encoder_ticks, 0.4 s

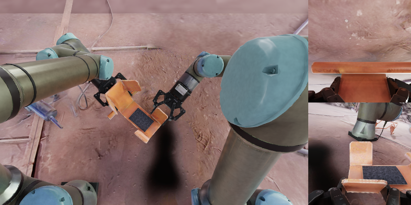R joints 90 -62 114 -85 -51 11, 320 1 56, -65 63 -42, 62 76 19, 63. L joints 77 -70 116 -101 -139 134, 370 142 96, -54 -65 -54, 77 -64 0, 81. Camera 76 8 766, 40 1 -92, 1 -100 -1
3069,1343,3340,1086,1463,2175,63,2919,1254,3366,898,465,3569,81

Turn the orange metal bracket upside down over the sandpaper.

3056,1355,3325,1086,1497,2108,23,2906,1241,3323,912,500,3540,41
